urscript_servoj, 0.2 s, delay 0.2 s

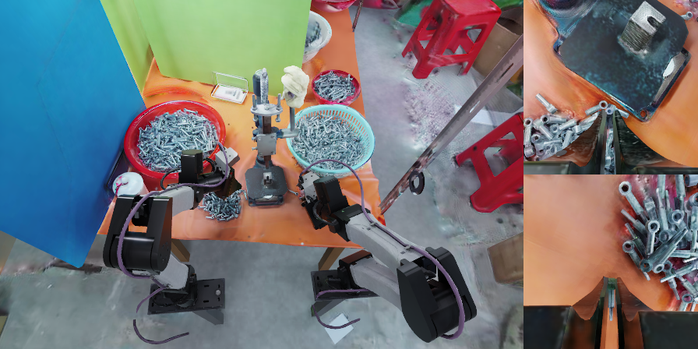R joints 19 58 18 -14 -3 -7, 207 -155 24, 54 23 -81, 44 -90 3, 6. L joints -9 89 34 12 43 21, 315 74 67, 43 -76 -49, -80 -57 18, 5. Camera -154 24 894, 52 -3 -85, -7 -100 -1
servoj([0.3309, 1.0141, 0.3157, -0.2509, -0.0510, -0.1185]) # right
rq_move(237) # right
servoj([-0.1492, 1.5489, 0.5991, 0.2073, 0.7582, 0.3587]) # left
rq_move(239) # left

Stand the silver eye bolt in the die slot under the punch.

rq_move(255) # right
servoj([-0.4269, 1.2482, 0.3071, 0.6770, 0.0135, -0.1088]) # left
rq_move(255) # left
